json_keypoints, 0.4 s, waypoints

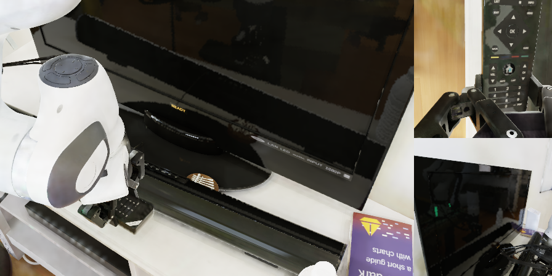R 333 -6 70, 11 5 -99, 97 22 12, 55. Camera 91 -446 766, 49 47 -73, 70 -72 0
{"arm": {"points": [319.7, -11.2, 189.0, 296.8, -13.7, 65.4, 369.6, 2.6, 74.4]}}

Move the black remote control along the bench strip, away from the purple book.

{"arm": {"points": [285.5, 98.0, 192.3, 279.2, 96.4, 71.3, 312.2, 106.3, 74.3]}}
